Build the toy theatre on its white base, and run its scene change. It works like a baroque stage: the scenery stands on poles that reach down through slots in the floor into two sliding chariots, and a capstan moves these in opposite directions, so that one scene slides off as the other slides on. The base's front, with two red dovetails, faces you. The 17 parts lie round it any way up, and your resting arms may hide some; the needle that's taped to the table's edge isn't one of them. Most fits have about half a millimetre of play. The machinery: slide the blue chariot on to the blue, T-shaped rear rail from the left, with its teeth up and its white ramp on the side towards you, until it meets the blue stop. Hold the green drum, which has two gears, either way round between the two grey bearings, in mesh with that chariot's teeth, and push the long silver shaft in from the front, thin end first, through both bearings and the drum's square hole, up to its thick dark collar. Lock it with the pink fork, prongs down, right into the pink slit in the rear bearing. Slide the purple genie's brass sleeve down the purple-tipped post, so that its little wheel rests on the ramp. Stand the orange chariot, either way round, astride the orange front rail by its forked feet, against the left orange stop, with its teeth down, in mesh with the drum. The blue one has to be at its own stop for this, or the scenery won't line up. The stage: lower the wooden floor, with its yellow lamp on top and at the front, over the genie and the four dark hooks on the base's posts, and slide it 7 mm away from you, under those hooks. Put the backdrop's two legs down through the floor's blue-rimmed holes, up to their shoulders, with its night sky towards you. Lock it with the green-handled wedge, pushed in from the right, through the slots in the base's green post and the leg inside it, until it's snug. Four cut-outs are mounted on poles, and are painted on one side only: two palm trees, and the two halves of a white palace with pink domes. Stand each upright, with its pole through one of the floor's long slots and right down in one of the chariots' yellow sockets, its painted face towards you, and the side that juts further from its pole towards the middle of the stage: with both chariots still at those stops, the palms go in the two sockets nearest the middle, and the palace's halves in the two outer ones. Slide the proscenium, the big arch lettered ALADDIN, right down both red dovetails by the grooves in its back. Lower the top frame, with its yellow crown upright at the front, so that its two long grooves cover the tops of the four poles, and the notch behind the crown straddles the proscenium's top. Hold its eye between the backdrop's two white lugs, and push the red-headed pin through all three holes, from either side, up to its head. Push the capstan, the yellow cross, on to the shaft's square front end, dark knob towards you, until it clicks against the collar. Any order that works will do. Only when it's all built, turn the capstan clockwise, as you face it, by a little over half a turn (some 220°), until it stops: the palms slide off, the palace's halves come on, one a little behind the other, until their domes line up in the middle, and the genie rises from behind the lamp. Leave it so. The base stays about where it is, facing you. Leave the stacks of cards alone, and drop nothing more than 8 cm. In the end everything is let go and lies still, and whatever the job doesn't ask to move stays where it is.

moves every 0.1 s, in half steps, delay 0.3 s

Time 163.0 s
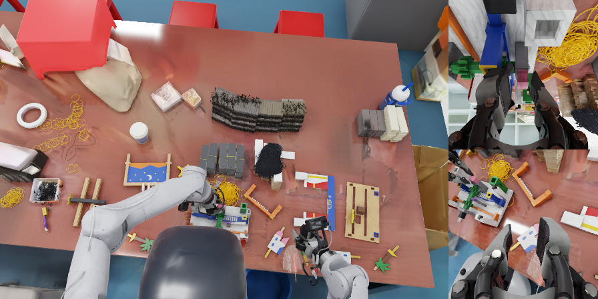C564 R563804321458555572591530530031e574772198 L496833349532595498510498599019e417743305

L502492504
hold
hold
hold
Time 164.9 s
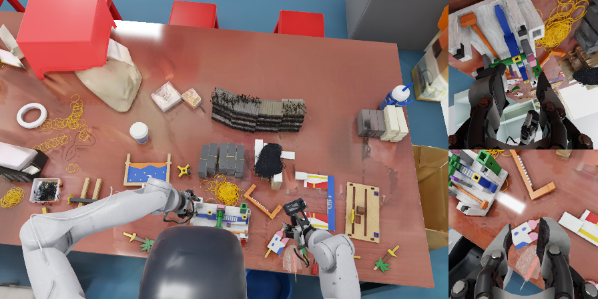C564 R557812329463577552590515542031e586773217 L476815344541590516527471592035e384733296

R483522528488488483500e517488568 L441482479517514494500
R481522529490488483500e517484568 L439484481517512494500
R485528528487484477500 L435484480519514494500
R485524526488486481500 L435492480516512496500
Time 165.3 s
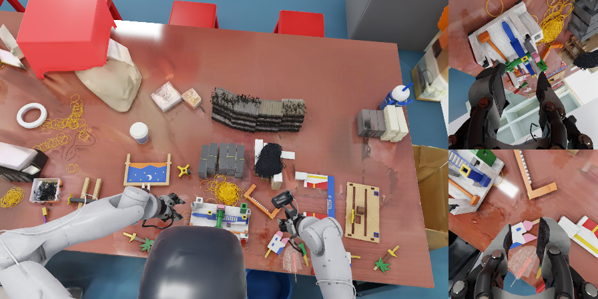C564 R554817333469586541587508549031e587774231 L463811342547584525536456582035e370729285

R479522529488486483500 L437492480518514496500
R479530529486486482500e491482576 L435492478521516493500
R475526527488488485500e497476571 L437496480516512496500
R484528530488486481500 L439500479516512496500
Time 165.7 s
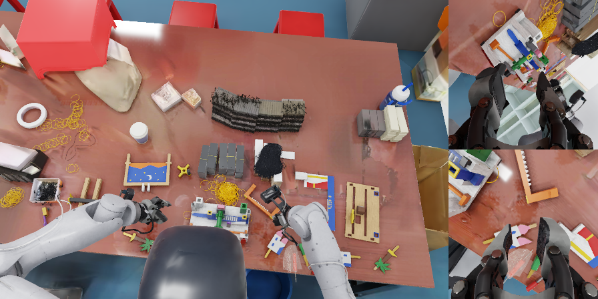C564 R551823339479593529582501558031e588772245 L449806339555577532542442570035e360723272

R485530528487486479500 L443498483517514494500
R477528525488486483500 L441506483514510498500
R479526523490488487500e479478559 L460506489508506499500
R482524520491492489500e487472554 L475506491504504499500
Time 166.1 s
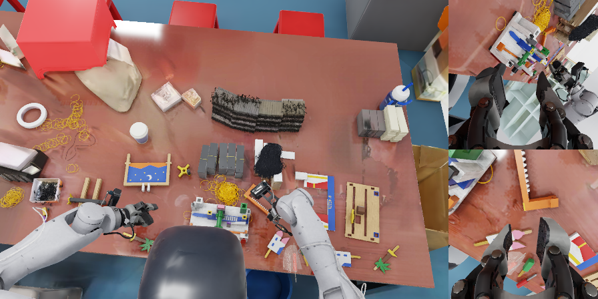C564 R548829343489598518576496565031e585769259 L438804336563569536545430555035e356718261

R492518517493492489500 L483506494
R492514515495494491500 L487504494502502500500
R489512511495494493500 L489504495
R491508507496496497500e497480527 L492504497502500500500
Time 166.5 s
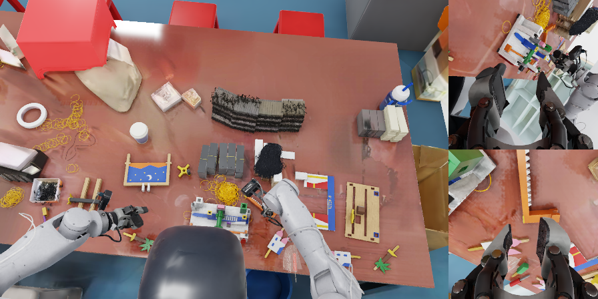C564 R545835347497599510570495571031e580766269 L431804334565566538547426549035e354716257

R493508507498496496500e501476526 L496504497
R503508510497496492500 L498504496
R501510508497498492500
R493510507497496494500
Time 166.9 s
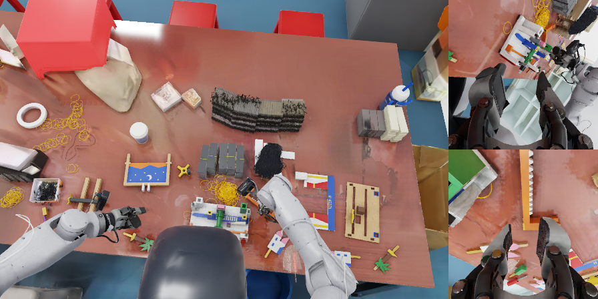C564 R543837349501600507567495574031e576764274 L429805334566565538547425547035e354716256

R492506503e496486515
R496502502e503486510
R504498503
R504500501
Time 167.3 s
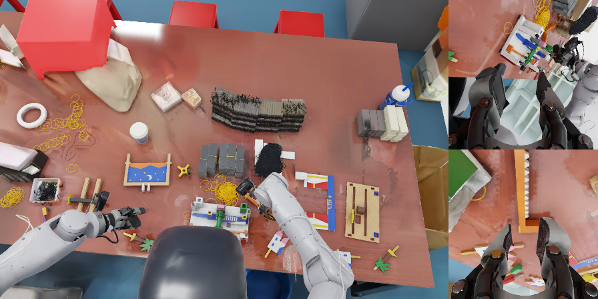C564 R543839350505600505566493575031e575762277 L429805333566565538547425547035e354716256

hold
hold
R500508500
R500518500
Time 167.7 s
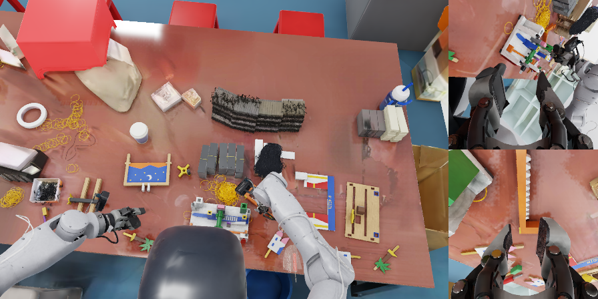C564 R542839350505600505565493575031e575761279 L429805333566565538547425547035e354716256

R500534500
R498546500
R498544498e489498507
R498538498e491496509
R500520502
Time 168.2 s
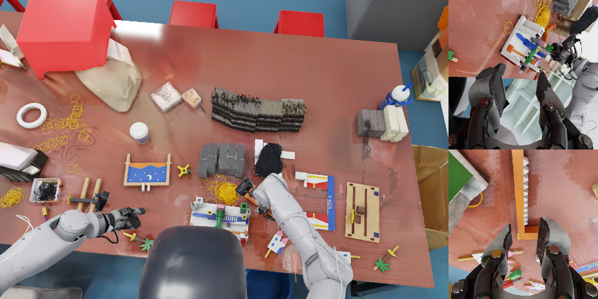C564 R543844351505600506566492575031e574761279 L429805333566565538547425547035e354716256

R500510502
R496504502
hold
R496502501500500502468
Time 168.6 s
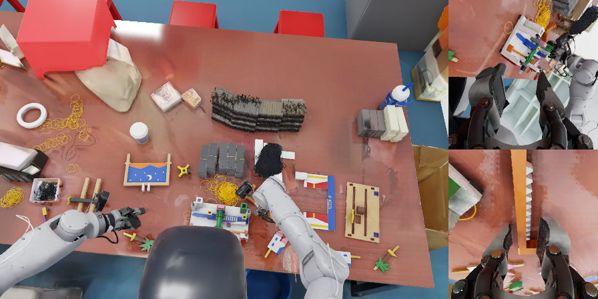C564 R543850351505600505566493575031e572761280 L429805333566565538547425547035e354716256

R498502500500500502468
R498500500500500500479
R500500498500500500485
R500500498500500500485
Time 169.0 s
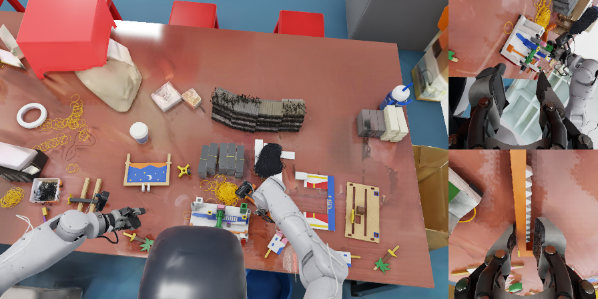C564 R543850351505600505566493575018e572761280 L429805333566565538547425547035e354716256

R500500500500500500485
R500488500
R500476500
R500458502
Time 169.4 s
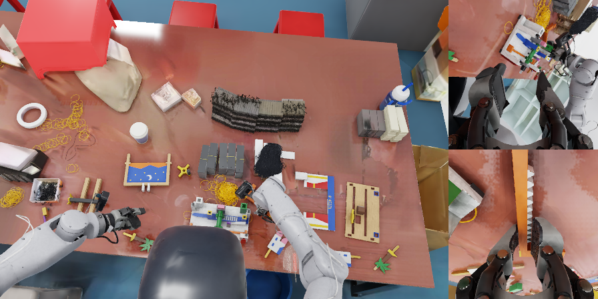C564 R543850351505600505566493575015e572761280 L429805333566565538547425547035e354716256

R501446504e529474504
R501462506e523478505
R505484505
hold
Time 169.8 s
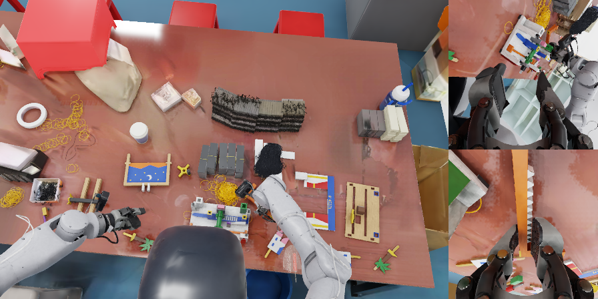C564 R542845350505600504566494575015e574760280 L429805333566565538547425547035e354716256

hold
hold
R497494494502500504490 L514496502
R495488489507500509490 L527492507501500504500
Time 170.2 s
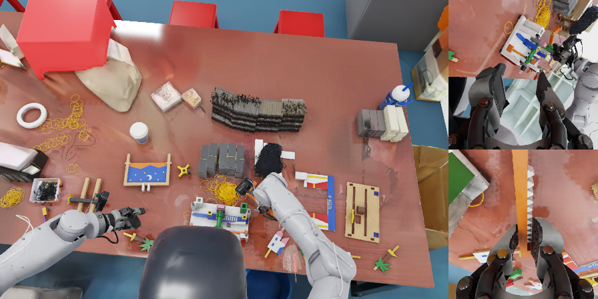C564 R543842351505600505566493575015e577758280 L429805333566565538547425547035e354716256

R494480483510502517490 L554484509503500506500
R493476477513504521490 L570476513505498507500
R496478480512504517490 L566478510505500505500
R496480480512502517490e548488464 L566480510505500505500
R492480481513502521490e549486460 L568484510505500507500
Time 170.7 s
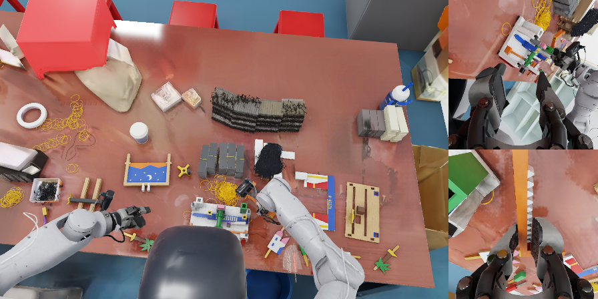C564 R541839349496599511567494574015e582758276 L435804334562568540549427548035e355717258

R497480478514504518490 L579478506507502507500
R495480478515506520490 L577480506507500507500
R492478481515504520490 L581480504509502507500
R496480482513504521490 L579480502509502507500
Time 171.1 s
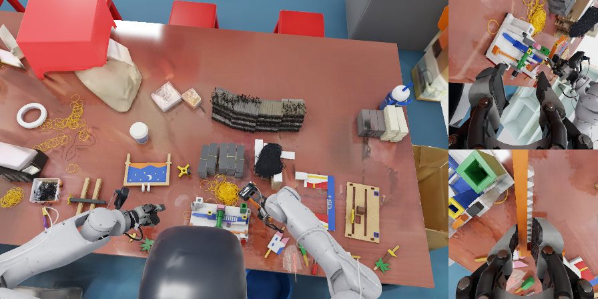C564 R538834345483596520569497572015e591756268 L448801336557570542553429546035e357720265

R494480481513504521490 L579478500511502507500e532540542
R494480481514506518490 L579478500511502507500e536544542
R492480481514506518490 L578482496511502505500
R492482481513506521490 L578482496513502504500
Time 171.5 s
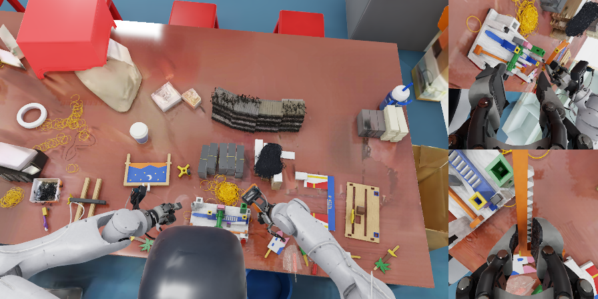C564 R536830342470590531571500570015e599755259 L462798337552571547558430542035e362725274

R494482483513506521490 L578482494513502504500
R494482483512506519490 L578482492513502504500
R490478481515508520490 L576482492515502504500
R487476479515508522490 L576482492517502504500
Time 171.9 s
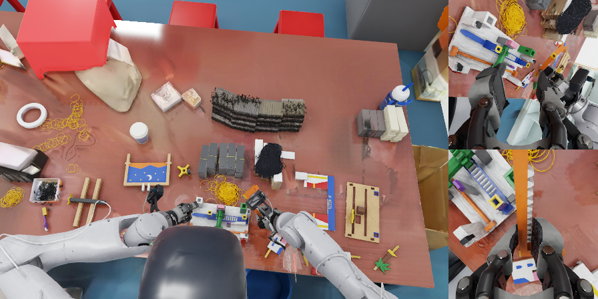C564 R534826339460582540574503568015e603753251 L474795338549569553561430536035e369732282

R491482479512506519490 L562488494512502502500
R489478479513508521490 L548492494510502501500
R481468478515512526490 L538494497510500503500
R474462471514512530490 L524500497
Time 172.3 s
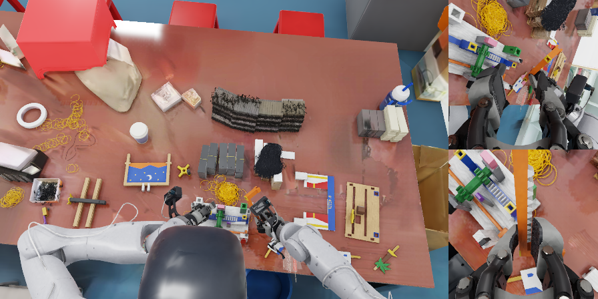C564 R531820336450569552576507564015e607750243 L491791337547564561564428527035e382740291

R470460468512510533490 L510502499
R466456470502504528490
R462456473491500525490
R462454485482490518490e500500498
